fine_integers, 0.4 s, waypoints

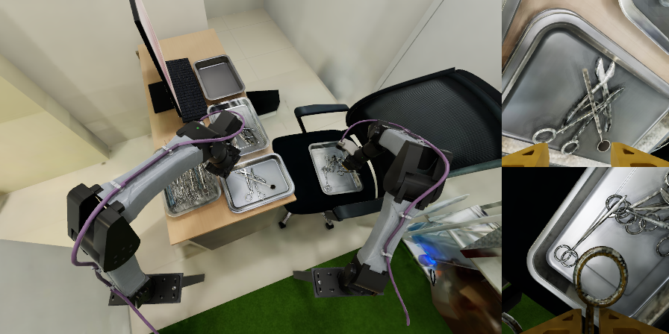R 437 -442 -45, 9 21 -97, 69 -72 -9, 5. L 351 48 134, 18 -18 -97, 79 -56 25, 30. Camera 48 -9 736, 45 -2 -89, -3 -100 0
43702,-44207,-4547,-27648,-10896,-2355,495,35100,4786,13359,25789,13135,1164,3020

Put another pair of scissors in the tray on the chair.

44943,-45585,-14736,-27308,-12439,-3097,78,35835,891,10925,25298,16925,961,2898
